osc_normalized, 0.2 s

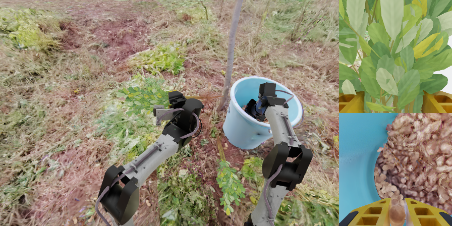R 514 -358 230, 59 -12 -80, -55 -78 -29, 12. L 447 63 385, 92 37 -7, 8 -1 100, 48. Camera -106 78 876, 69 -1 -72, -2 -100 0

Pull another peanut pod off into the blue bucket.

[-0.024, 0.010, -0.169, 0.023, 0.136, -0.008, 0.82, 0.000, 0.000, 0.000, 0.000, 0.000, 0.000, 0.75]
